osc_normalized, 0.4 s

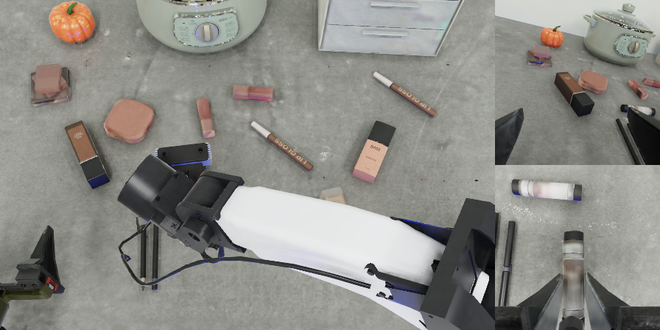R 300 52 57, 46 6 -88, 12 -99 0, 18. L 237 281 123, 97 -12 -22, -6 -97 25, 89. Camera 21 -10 703, 48 0 -88, -1 -100 0

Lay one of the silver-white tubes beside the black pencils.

[-0.098, 0.076, -0.092, 0.002, -0.001, -0.031, 1.00, 0.000, 0.000, 0.000, 0.000, 0.000, 0.000, -1.00]
